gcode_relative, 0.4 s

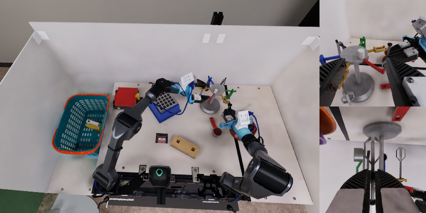R 360 -319 281, 92 19 -36, -21 98 -1, 7. L 429 -185 363, 7 -97 -23, -100 -8 3, 69. Camera -89 29 1077, 50 3 -86, 4 -100 -1

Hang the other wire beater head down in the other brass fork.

T1 G91 G1 X0.1 Y0.7 Z-0.1 A0.2 B-0.1 C0.4 S0.0
T2 G91 G1 X-0.2 Y0.8 Z-0.6 A-0.2 B0.0 C-0.1 S70.3
